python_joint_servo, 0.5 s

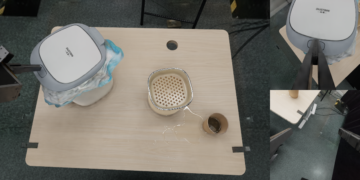R joints 115 -59 -72 -139 44 129 -19, 323 -403 230, 59 0 -81, 47 -82 33, 92. L joints -142 -82 99 -78 -33 97 24, 640 346 276, 43 -36 -83, -64 -77 0, 0. Camera 439 61 737, 31 3 -95, 4 -100 -2
right.servo_j([2.014, -1.036, -1.256, -2.432, 0.763, 2.251, -0.326])
right.gripper.move(0.092)
left.servo_j([-2.472, -1.422, 1.729, -1.361, -0.577, 1.700, 0.421])
left.gripper.move(0.000)

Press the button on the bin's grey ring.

left.servo_j([-2.452, -1.423, 1.728, -1.361, -0.573, 1.683, 0.429])
